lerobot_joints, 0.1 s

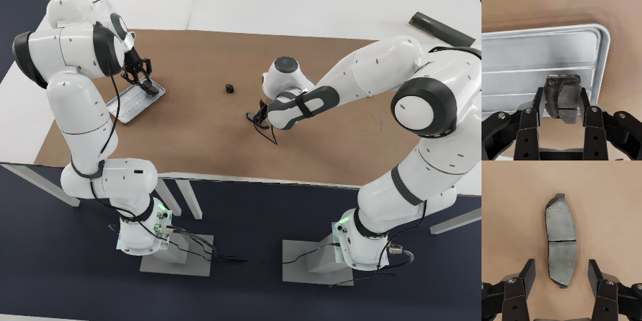R joints 12 8 31 -138 -8 156 -2, 384 -24 35, 11 14 -98, 80 -60 1, 58. L joints 2 20 9 -111 -16 114 -26, 532 492 38, -23 -27 -93, 76 -65 0, 40. Camera -285 29 969, 45 2 -89, 6 -100 1
{"right_j1.pos": 11.9, "right_j2.pos": 8.2, "right_j3.pos": 30.6, "right_j4.pos": -138.0, "right_j5.pos": -8.4, "right_j6.pos": 155.9, "right_j7.pos": -1.6, "right_grip.pos": 66, "left_j1.pos": 2.4, "left_j2.pos": 20.4, "left_j3.pos": 8.6, "left_j4.pos": -110.9, "left_j5.pos": -16.5, "left_j6.pos": 113.9, "left_j7.pos": -26.1, "left_grip.pos": 46}

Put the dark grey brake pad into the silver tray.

{"right_j1.pos": 11.8, "right_j2.pos": 8.9, "right_j3.pos": 30.5, "right_j4.pos": -137.5, "right_j5.pos": -8.7, "right_j6.pos": 155.9, "right_j7.pos": -2.1, "right_grip.pos": 67, "left_j1.pos": 2.8, "left_j2.pos": 20.7, "left_j3.pos": 8.6, "left_j4.pos": -110.1, "left_j5.pos": -16.7, "left_j6.pos": 112.4, "left_j7.pos": -25.3, "left_grip.pos": 0}
